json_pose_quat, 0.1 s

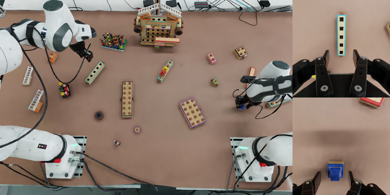R 247 -510 28, -24 2 -97, -7 -100 0, 56. L 464 401 208, -1 0 -100, -51 -86 1, 50. Camera -49 58 1044, 33 1 -95, 1 -100 -1
{"right": {"position": [0.247, -0.510, 0.028], "rotation": [0.005, -0.992, 0.036, 0.123], "gripper": 0.056}, "left": {"position": [0.464, 0.401, 0.208], "rotation": [0.002, 0.964, -0.267, -0.002], "gripper": 0.050}}

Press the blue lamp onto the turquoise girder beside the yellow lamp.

{"right": {"position": [0.247, -0.511, 0.019], "rotation": [0.002, -0.990, 0.035, 0.133]}, "left": {"position": [0.465, 0.401, 0.208], "rotation": [0.002, 0.964, -0.266, -0.002]}}
